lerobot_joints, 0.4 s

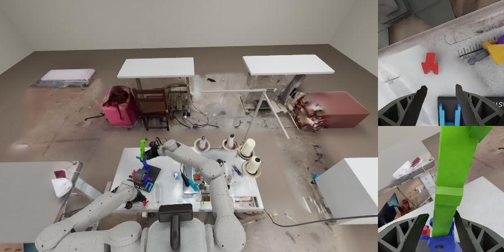R joints -7 -90 -12 -49 100 22 23, 539 266 235, 16 87 -47, 86 -36 -36, 35. L joints 47 -1 -19 -127 73 -53 -30, 282 280 80, 14 -10 -98, 37 93 -4, 40. Camera -71 -56 1216, 66 -2 -75, -5 -100 -2
{"right_j1.pos": -6.6, "right_j2.pos": -90.4, "right_j3.pos": -11.6, "right_j4.pos": -49.1, "right_j5.pos": 99.6, "right_j6.pos": 22.3, "right_j7.pos": 23.2, "right_grip.pos": 43, "left_j1.pos": 46.8, "left_j2.pos": -1.0, "left_j3.pos": -18.8, "left_j4.pos": -127.4, "left_j5.pos": 73.2, "left_j6.pos": -52.7, "left_j7.pos": -30.0, "left_grip.pos": 48}

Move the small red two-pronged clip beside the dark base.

{"right_j1.pos": -5.5, "right_j2.pos": -83.8, "right_j3.pos": -9.2, "right_j4.pos": -57.6, "right_j5.pos": 98.9, "right_j6.pos": 23.9, "right_j7.pos": 21.1, "right_grip.pos": 44, "left_j1.pos": 47.8, "left_j2.pos": -6.6, "left_j3.pos": -17.5, "left_j4.pos": -127.3, "left_j5.pos": 71.9, "left_j6.pos": -55.9, "left_j7.pos": -38.0, "left_grip.pos": 50}
